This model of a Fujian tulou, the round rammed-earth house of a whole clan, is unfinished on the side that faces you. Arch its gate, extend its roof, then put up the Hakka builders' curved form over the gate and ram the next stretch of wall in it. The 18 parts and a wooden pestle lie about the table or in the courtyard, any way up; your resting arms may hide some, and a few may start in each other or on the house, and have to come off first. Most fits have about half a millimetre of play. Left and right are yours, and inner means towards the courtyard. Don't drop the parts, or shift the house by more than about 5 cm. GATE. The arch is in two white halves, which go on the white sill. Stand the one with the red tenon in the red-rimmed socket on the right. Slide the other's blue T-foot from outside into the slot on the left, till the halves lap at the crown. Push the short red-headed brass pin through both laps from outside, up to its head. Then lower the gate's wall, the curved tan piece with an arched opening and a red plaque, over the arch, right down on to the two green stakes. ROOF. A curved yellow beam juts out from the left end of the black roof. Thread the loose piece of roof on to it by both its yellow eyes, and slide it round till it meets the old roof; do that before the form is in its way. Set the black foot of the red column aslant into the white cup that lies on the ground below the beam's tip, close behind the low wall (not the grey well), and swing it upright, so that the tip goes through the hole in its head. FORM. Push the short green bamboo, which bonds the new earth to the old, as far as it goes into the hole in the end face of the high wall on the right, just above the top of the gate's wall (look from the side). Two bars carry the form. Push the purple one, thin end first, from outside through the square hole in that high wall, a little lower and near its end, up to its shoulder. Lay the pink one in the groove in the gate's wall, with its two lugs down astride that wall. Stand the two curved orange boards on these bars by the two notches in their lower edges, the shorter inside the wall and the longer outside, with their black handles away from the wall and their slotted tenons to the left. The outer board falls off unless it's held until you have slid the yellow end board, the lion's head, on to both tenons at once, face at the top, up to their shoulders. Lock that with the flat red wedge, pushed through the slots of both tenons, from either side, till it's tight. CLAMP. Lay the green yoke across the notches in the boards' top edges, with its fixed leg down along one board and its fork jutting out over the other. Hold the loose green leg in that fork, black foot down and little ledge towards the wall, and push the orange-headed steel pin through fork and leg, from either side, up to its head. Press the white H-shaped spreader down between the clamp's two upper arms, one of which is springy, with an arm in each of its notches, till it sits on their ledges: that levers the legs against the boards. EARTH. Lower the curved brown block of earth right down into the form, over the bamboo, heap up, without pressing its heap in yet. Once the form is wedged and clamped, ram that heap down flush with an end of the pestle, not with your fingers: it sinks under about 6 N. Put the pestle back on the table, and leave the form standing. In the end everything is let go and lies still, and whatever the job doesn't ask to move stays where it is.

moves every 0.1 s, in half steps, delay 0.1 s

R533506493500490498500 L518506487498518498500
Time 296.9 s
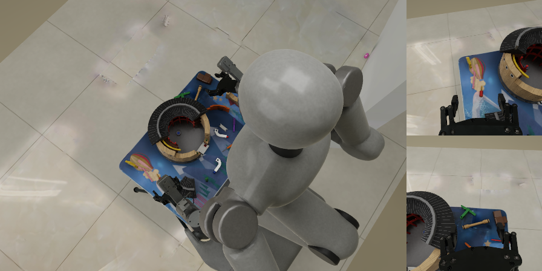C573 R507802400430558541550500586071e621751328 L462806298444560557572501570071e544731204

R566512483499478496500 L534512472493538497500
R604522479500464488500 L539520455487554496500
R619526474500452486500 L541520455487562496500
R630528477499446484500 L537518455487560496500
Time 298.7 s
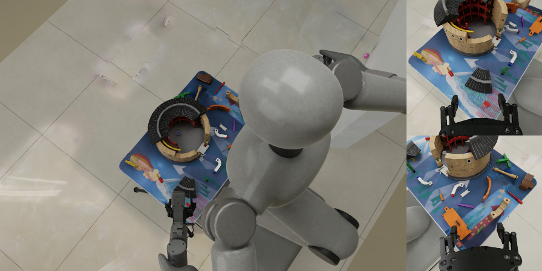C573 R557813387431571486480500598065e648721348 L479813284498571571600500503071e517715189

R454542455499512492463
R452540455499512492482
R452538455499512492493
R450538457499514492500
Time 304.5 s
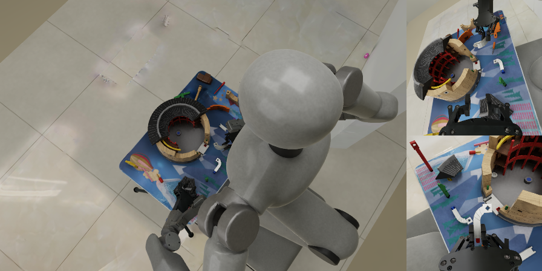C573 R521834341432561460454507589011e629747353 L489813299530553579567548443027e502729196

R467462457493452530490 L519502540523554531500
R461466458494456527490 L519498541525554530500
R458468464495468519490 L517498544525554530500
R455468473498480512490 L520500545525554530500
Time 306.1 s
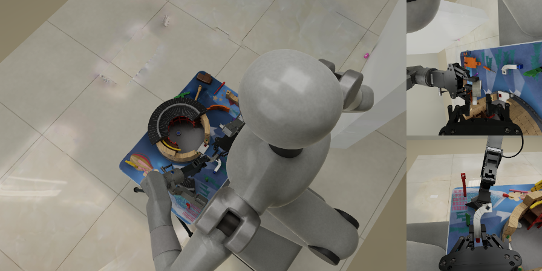C573 R511824328442542431423497564012e617754362 L503817322568556547462582457027e479748224

hold
hold
hold
hold
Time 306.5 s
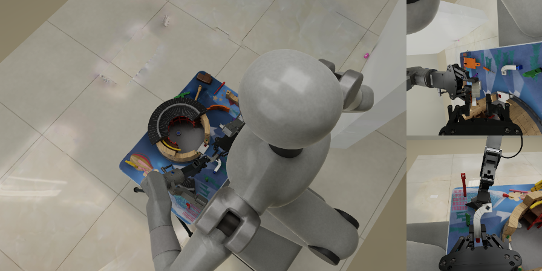C573 R511824328442542431423497564012e617754362 L503817321568556546462582457027e479748224

hold
hold
L507504507
L516510514
L519512515
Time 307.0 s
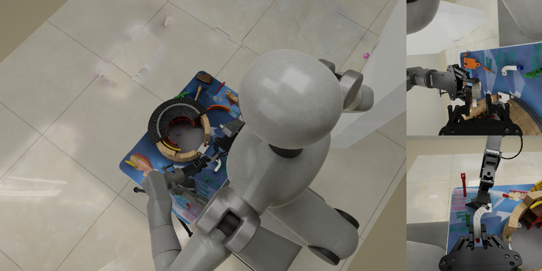C573 R511824328442542431423497564012e617754362 L504818322568556547462582457027e479748224

L516510510e475490510
L513510506e465482508
L506510499
L507506503
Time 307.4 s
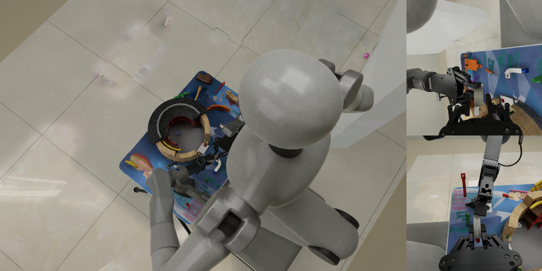C573 R511824328442542431423497564012e617754362 L507820324569556547463582457027e476748226

L507506505
L507508507e479490509
L507506503500500500494e473486510
L500506498500502500494
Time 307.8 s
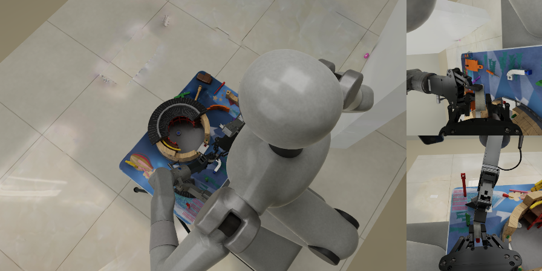C573 R511824328442542431423497564012e617754362 L509821326569555547463582457026e474747227

L500502498500502500475
L500502500498500500478
L502500500500500500485
L502500500500500500485
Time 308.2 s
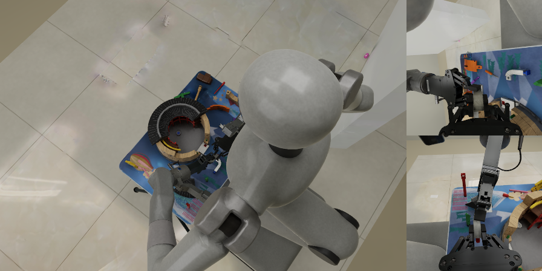C573 R511824328442542431423497564012e617754362 L509821325569556547463582457016e473746228

L502500500500500500485
hold
hold
hold
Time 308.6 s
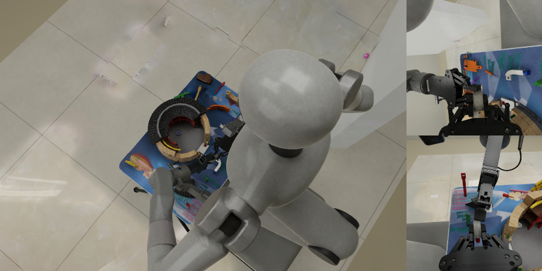C573 R511824328442543431423497563011e617754362 L509821325569556547463582457016e473746228

hold
R500500500500500500514
R500500500500500500511
R500500500500500500509
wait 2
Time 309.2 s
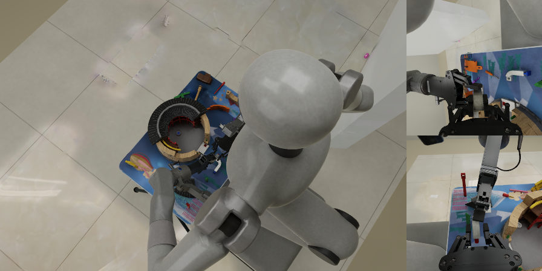C573 R511824328442543431423497564021e618754362 L509821325569556546463582457016e473746228

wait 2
R515492516500504500500
R530484534500508502500
R546496547498530502500 L487500506494492499490
R551508550496552503500 L477502510489484498490e486490500
R562518543492564501500 L479512522479468497490e495494497
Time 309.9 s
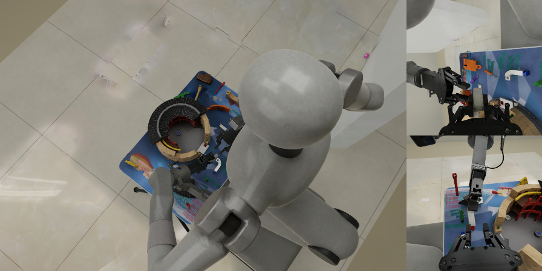C573 R515821336430540441434495575021e625749360 L508821326568556548465581453016e473746228

R559520541492568501500 L486524525467458497490
R559524537492564501500 L498524527465452494490
R556526535492560501500 L497520531464446492490
R552524532494550501500 L501520528462444492490
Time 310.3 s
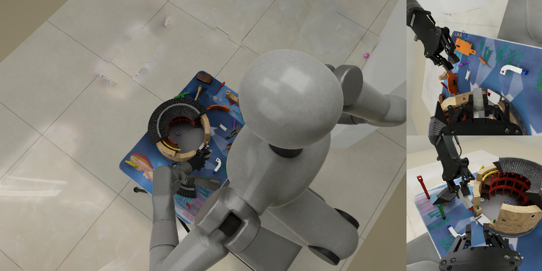C573 R525824346409535477475497597021e635742345 L504826332553566553487568428016e474747227

R547522529494540501500 L501518528462444492490
R529514517496522501500 L501516530464446492490
R513508504500506498500 L499516531462444492490
R504502501 L501516530462444492490
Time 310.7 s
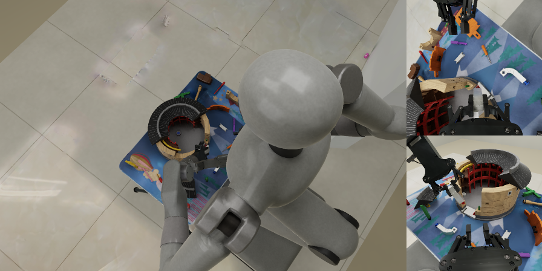C573 R531827351406534497497500600021e636740336 L503831337534580550524544413016e481753230

L501516532464444492490
L501518532464444492490
L499520533462444492490
L497522533465448494490
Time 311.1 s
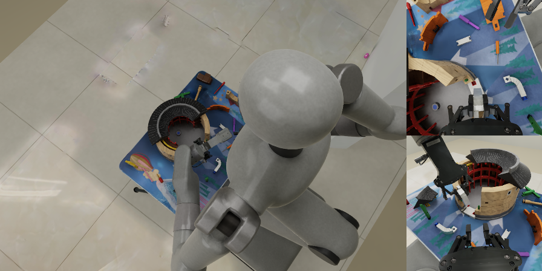C573 R532827351406534498497500600021e636740336 L502835341522590539556521420016e488760239

L496524535469452495490
L498532527479466495490
L497538521487478496490
L495526507492488499490
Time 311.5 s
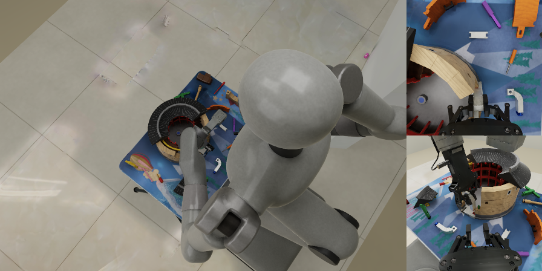C573 R532827351406534498497500600021e637740336 L502842347515596523581502441016e494765254

L497508505
hold
hold
hold
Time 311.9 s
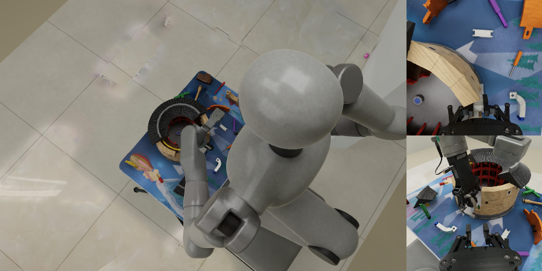C573 R532827351406534498497500600021e637740336 L502844348514597521583500444016e495765257

hold
L498504500
L498508500
L500510500
L502510500
L502508500
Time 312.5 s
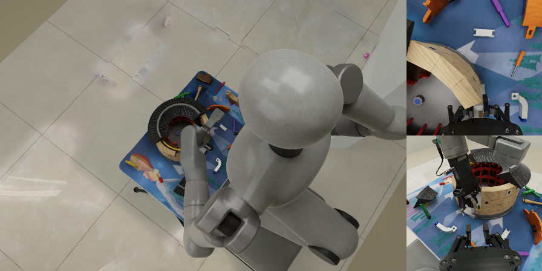C573 R532827351406534498497500600021e637740336 L501845348514597521583501444016e496765257

hold
hold
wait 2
L500504500
L500508500498500502490
